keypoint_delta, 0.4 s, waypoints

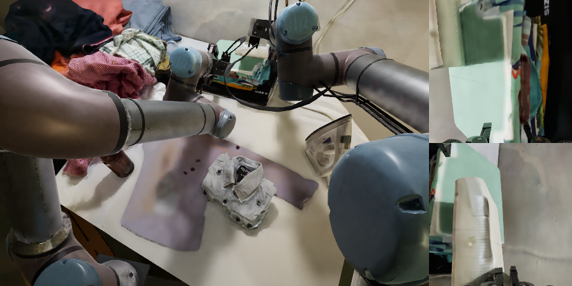R 143 507 677, 2 67 74, 27 -72 64, 9. L -55 615 705, 19 68 71, -27 73 -62, 33. Camera 764, -8 85 52, 100 9 0

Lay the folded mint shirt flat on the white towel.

R499501500502493506497506495 L509526527501497503499504497
